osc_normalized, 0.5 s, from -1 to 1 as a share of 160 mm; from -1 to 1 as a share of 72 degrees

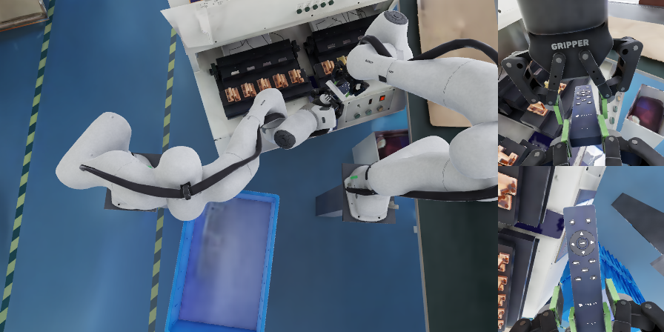R 317 -322 169, -18 16 -97, -67 -74 0, 56. L 293 -303 181, 67 -60 -44, -67 -74 0, 36. Camera -217 3 1258, 20 0 -98, 5 -100 1

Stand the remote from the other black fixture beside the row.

[0.053, -0.062, -0.017, 0.057, 0.066, 0.004, -0.28, 0.004, 0.004, -0.007, 0.135, -0.116, -0.092, 0.66]
